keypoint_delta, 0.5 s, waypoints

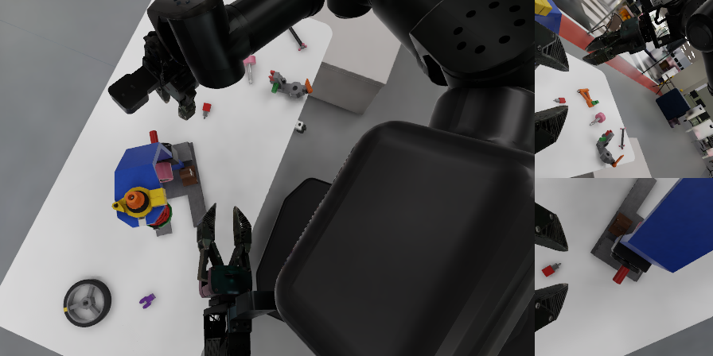R -212 715 294, -27 96 -6, -70 -16 69, 40. L -85 652 55, -7 28 96, 84 53 -9, 43. Camera 958, 0 98 18, 100 0 0

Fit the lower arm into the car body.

R530569582457492501497495519 L551478575529531475553525504
